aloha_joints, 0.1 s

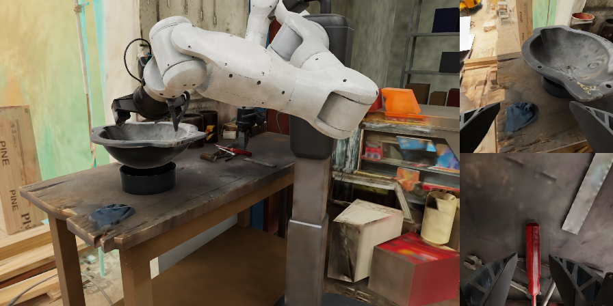R joints -139 86 101 -123 -4 -6 9, 298 -147 45, 4 0 -100, -13 99 0, 35. L joints 145 -44 -169 -100 -32 28 -79, 258 505 263, 71 -40 -57, -49 -87 0, 80. Camera -250 1081 416, 42 -86 -29, -90 -44 0
[2.530, -0.765, -2.956, -1.740, -0.558, 0.493, -1.380, 1.00, -2.432, 1.501, 1.757, -2.151, -0.073, -0.098, 0.159, 0.43]

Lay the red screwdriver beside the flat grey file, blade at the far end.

[2.530, -0.765, -2.956, -1.740, -0.558, 0.493, -1.380, 1.00, -2.487, 1.511, 1.753, -2.128, -0.083, -0.069, 0.157, 0.46]
